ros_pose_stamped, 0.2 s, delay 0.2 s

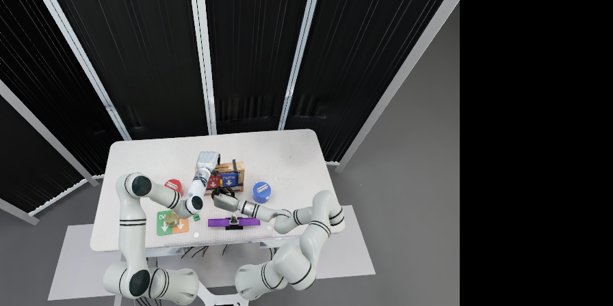R 397 -29 170, 82 5 -56, -6 100 1, 30, tips -17 96 111, -32 121 134, -29 87 77, -41 86 60, -60 81 55. L 463 -16 238, 5 -54 -84, 96 -20 19, 32, tips 17 93 114, 42 119 139, 36 84 80, 49 85 63, 64 81 53. Camera -121 -46 1233, 55 -2 -83, -6 -100 -1
right_pose: {position: {x: 0.3968, y: -0.0290, z: 0.1702}, orientation: {x: -0.024, y: 0.884, z: 0.017, w: 0.467}}
right_gripper: {position: 0.0298}
right_thumb: {thumb_x: -0.0166, thumb_y: 0.0955, thumb_z: 0.1114}
right_index: {index_x: -0.0324, index_y: 0.1214, index_z: 0.1343}
right_middle: {middle_x: -0.0286, middle_y: 0.0868, middle_z: 0.0774}
right_ring: {ring_x: -0.0409, ring_y: 0.0859, ring_z: 0.0600}
right_little: {little_x: -0.0599, little_y: 0.0807, little_z: 0.0545}
left_pose: {position: {x: 0.4628, y: -0.0157, z: 0.2384}, orientation: {x: 0.761, y: 0.584, z: -0.151, w: 0.239}}
left_gripper: {position: 0.0321}
left_thumb: {thumb_x: 0.0175, thumb_y: 0.0928, thumb_z: 0.1139}
left_index: {index_x: 0.0419, index_y: 0.1188, index_z: 0.1386}
left_middle: {middle_x: 0.0355, middle_y: 0.0842, middle_z: 0.0804}
left_ring: {ring_x: 0.0485, ring_y: 0.0853, ring_z: 0.0633}
left_little: {little_x: 0.0642, little_y: 0.0812, little_z: 0.0533}

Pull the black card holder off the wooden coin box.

right_pose: {position: {x: 0.3978, y: -0.0278, z: 0.1706}, orientation: {x: -0.028, y: 0.882, z: 0.016, w: 0.470}}
right_gripper: {position: 0.0280}
right_thumb: {thumb_x: -0.0168, thumb_y: 0.0953, thumb_z: 0.1118}
right_index: {index_x: -0.0324, index_y: 0.1219, index_z: 0.1344}
left_pose: {position: {x: 0.4619, y: -0.0159, z: 0.2275}, orientation: {x: 0.760, y: 0.585, z: -0.151, w: 0.239}}
left_gripper: {position: 0.0291}
left_thumb: {thumb_x: 0.0175, thumb_y: 0.0927, thumb_z: 0.1141}
left_index: {index_x: 0.0420, index_y: 0.1190, index_z: 0.1387}
